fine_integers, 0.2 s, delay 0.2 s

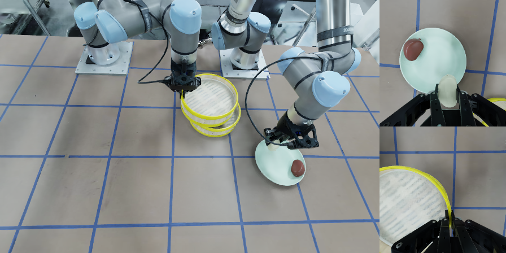R 356 31 149, 0 0 -100, 1 -100 0, 8. L 520 378 83, 0 0 -100, 8 -100 0, 37. Camera 815 16 708, -50 6 -87, 2 100 6
35631,3062,14937,31415,132,-15,757,52048,37781,8338,31359,1294,71,3746

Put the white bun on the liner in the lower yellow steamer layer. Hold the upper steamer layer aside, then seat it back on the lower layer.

35625,-426,14861,31417,118,-19,46,49815,35112,9093,31353,1309,41,3707
